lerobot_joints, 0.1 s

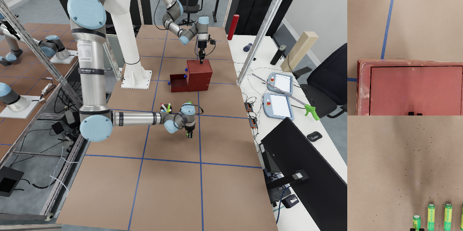R joints 60 -88 86 -54 121 -136, 519 -618 47, 14 0 -99, 1 100 0, 9. L joints -46 -145 -75 -115 -128 -81, 597 -12 232, 6 -42 -90, 14 -89 43, 8. Camera 431 -1133 1009, -4 58 -82, 100 6 0
{"right_j1.pos": 59.8, "right_j2.pos": -88.5, "right_j3.pos": 85.9, "right_j4.pos": -54.1, "right_j5.pos": 121.2, "right_j6.pos": -136.0, "right_grip.pos": 10, "left_j1.pos": -46.1, "left_j2.pos": -145.2, "left_j3.pos": -75.2, "left_j4.pos": -115.2, "left_j5.pos": -128.1, "left_j6.pos": -81.0, "left_grip.pos": 9}

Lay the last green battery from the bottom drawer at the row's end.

{"right_j1.pos": 59.7, "right_j2.pos": -88.4, "right_j3.pos": 85.6, "right_j4.pos": -53.7, "right_j5.pos": 120.9, "right_j6.pos": -136.0, "right_grip.pos": 0, "left_j1.pos": -46.1, "left_j2.pos": -145.2, "left_j3.pos": -75.2, "left_j4.pos": -115.2, "left_j5.pos": -128.1, "left_j6.pos": -81.0, "left_grip.pos": 9}
